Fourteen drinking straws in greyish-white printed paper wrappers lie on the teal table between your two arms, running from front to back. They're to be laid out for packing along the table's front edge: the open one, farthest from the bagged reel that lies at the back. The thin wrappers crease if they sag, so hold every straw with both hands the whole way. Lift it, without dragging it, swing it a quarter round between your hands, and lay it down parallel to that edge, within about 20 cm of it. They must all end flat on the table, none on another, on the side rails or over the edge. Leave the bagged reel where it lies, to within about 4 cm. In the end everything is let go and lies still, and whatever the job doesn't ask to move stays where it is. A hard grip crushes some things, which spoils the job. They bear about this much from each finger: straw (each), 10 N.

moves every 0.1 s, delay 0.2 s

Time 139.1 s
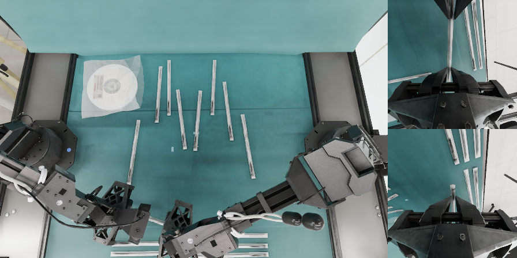C573 R482685233479598505475499403007 L452687241520598493479497402007

R499520491501489498500 L498514479503491501500
R500520494501489498500 L499514481502490501500
R499520493501489498500 L498513481503491500500
R499518494501491498500 L499512486503493500500
R500520496501495498500 L500514492503497500500
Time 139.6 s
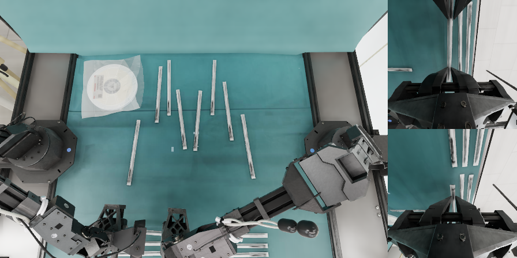C573 R482688229478598501494500400007 L450690231520598497497497400007

R500522500 L501516499
R501523501 L501517502
R502523501 L501516502
R502523502 L502515503
R502523503 L501516504
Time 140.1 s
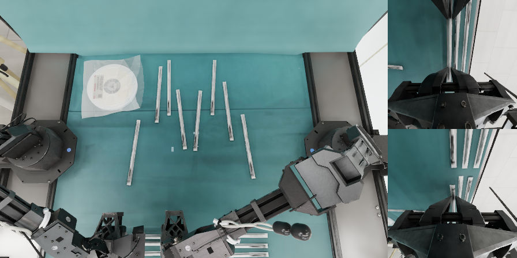C573 R481692227478598499500499400007 L450693227521598498502498400006

R502523504 L502516506
R502521504 L502513506
R502518504 L501511506
R502517506 L501510507
R502516506 L501509507
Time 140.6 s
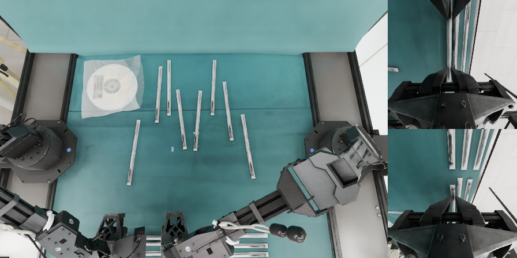C573 R481694226478598499501499400007 L450695226521598498502497400006

R502516506 L500508507
R502513506 L500509507
R502508504 L500507505
R501505504 L499505505
R501502502 L499503503
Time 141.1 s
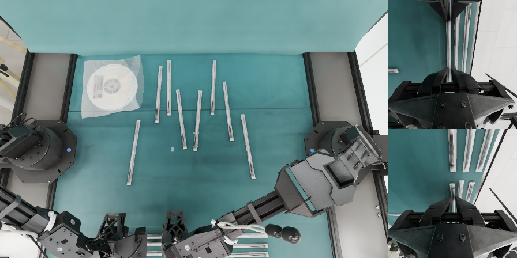C573 R481698227480598500500500400007 L451697227521598499501499400006

L499502502
hold
L498501501
R501500498
R501500498
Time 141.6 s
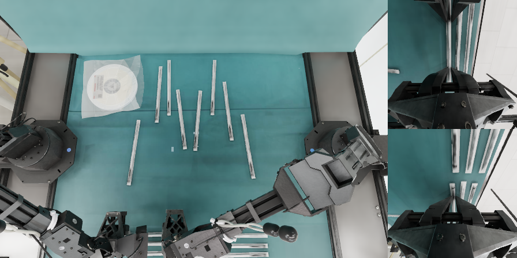C573 R481698228480598501500501400007 L451698228521598500501500400006

R501500498
R501499498
R501500498
hold
R501499498
R501500498
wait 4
R501500499500500500514 L500499499499500500515
R500499499499500501514 L500500500500501500515
R500500499500500500509 L501499499500501500509
hold
hold
R499499499
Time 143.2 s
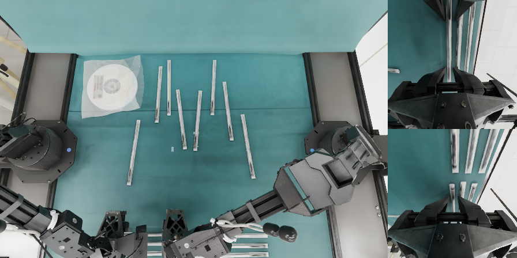C573 R481698228480598500500500400021 L450698228520598500501500400020

hold
R499488500 L501488499
R499477500 L501477499
R501472501499502501505 L506472501499502499500
R503468501498504503506 L510472504499504499500
R510473506499510504500 L519480515500508499500
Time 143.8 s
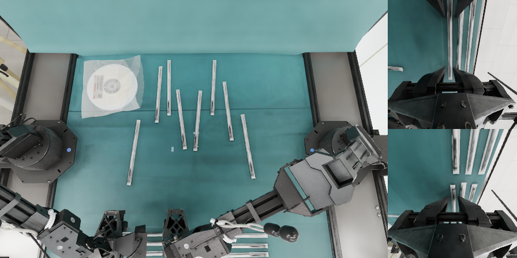C573 R482697228482598502499502400022 L449695229519598501500501400020

R519481510500513503500 L527485526501512499500
R520488511500513502500 L527489527502511499500
R521491512500512502500 L529491527502510499500
R523492515500513502500 L529492527502512499500
R524492516500514502500 L532492529501513498500
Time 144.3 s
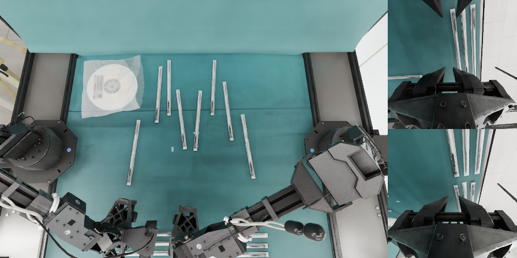C573 R489690231480598505482501402026 L457690238518598502482505402020

R524493517500513502500 L533494530501511498500
R524495517500513502500 L534494530502511498500
R523495517500513502500 L534495529502511498500
R516496512500508502500 L524498521501507499500
R516496513500508501500 L524499521501506499500
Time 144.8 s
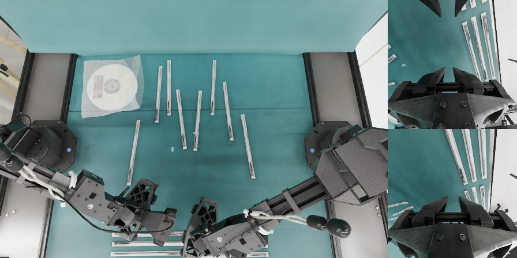C573 R499689238480598509461501408026 L469688251519598502461510408020

R520497515500510501500 L528498522501509499500
R523496517501511501500 L534498528502510499500
R516498513501507501500 L525499523501505499500
R517498513501508501500 L525499522501506498500
R520499516500510501500 L528498523502509498500
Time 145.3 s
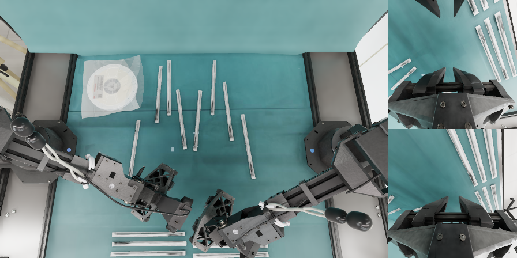C573 R507688244480597513447500415026 L479687261520598502447513416020

R523498518500511501500 L534498528502510498500
R516499513500507500500 L526498522501505498500
R516500514501507500500 L525498523501505498500
R518500517501510501500 L528498523501508498500
R522500520501512501500 L534497527502510498500
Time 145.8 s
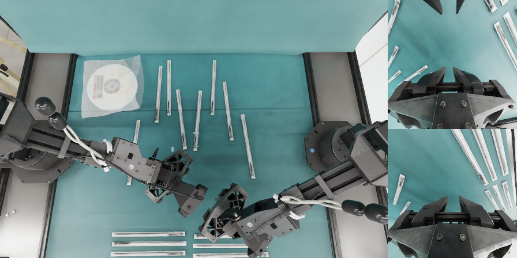C573 R515687250481597516435500424026 L489687271522598503436517425020

R516501515501508500500 L526498523501505498500
R516500515501508500500 L525498522501506498500
R519501518501510500500 L529497523501508498500
R522500521501512500500 L534497528501510498500
R516502517501508499500 L526497523501505498500
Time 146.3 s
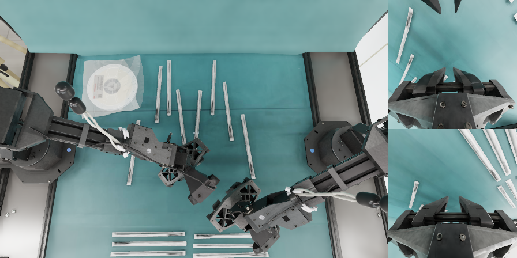C573 R522687256482596520425500434026 L500687280524597503426520436020

R515502518501509500500 L526497522501506497500
R518504520501511500500 L530497523501508497500
R521503523501512499500 L535497526501510497500
R515503518501509499500 L526498523500506497500
R515504518501510499500 L527497523500506496500
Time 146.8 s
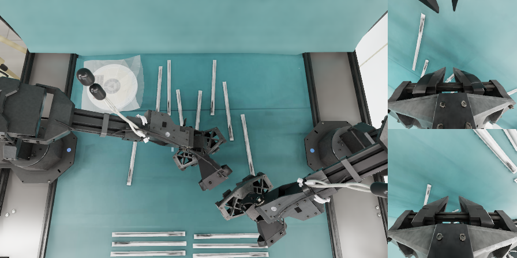C573 R529686262484596523416499446026 L511687290526597502417523450020

R518506520502512499500 L531498523501509496500
R520507523502513499500 L536499527501510496500
R515506519501509499500 L526497522500506497500
R514507519501510499500 L526497521500507497500
R516508520501512499500 L531496521500510496500
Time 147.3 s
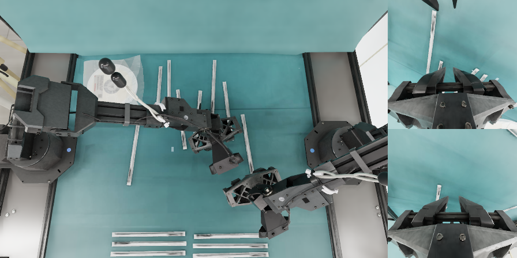C573 R536687268488596526408499461026 L523689300528596500411526464020

R517508521502513499500 L533496523500510495500
R514507517502510499500 L526496521500506496500
R512506515501509499500 L522494518500505496500
R511506513501508498500 L520492513500506496500
R510505513501507498500 L518493511500505496500
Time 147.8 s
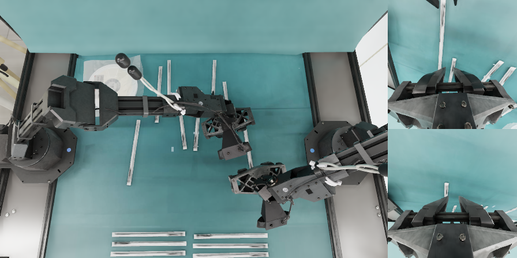C573 R541688275492596528403498477026 L534691308530595497407529479020

R509505512501506498500 L516493512500503496500
R509505510501506498500 L514492511500503497500
R508505509501505498500 L512491509499502497500
R507505508501505498500 L511491509499502497500
R507505509501505498500 L511491508499502497500
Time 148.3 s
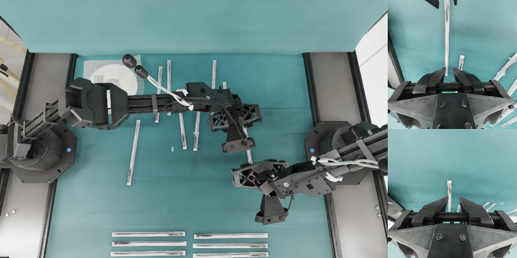C573 R543689278494595529401498484026 L539692311532595495406531487020

R508505509501505498500 L511491509499502497500
R507505508501503498500 L509491507499501497500
R506504506 L506491506499499497500
R505504505 L505490504499498497500
R505504505 L505489503500499497500
